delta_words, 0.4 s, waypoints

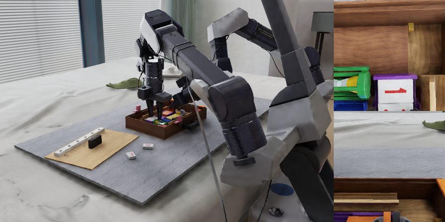R 23 373 1158, -63 61 49, 61 0 79, 16. L -43 384 1081, 0 100 0, -79 0 61, 30. Camera 436, 0 32 95, 100 0 0

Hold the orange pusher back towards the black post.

R right 0 close 16 L down 1 near 1 tipaway 0 open 14
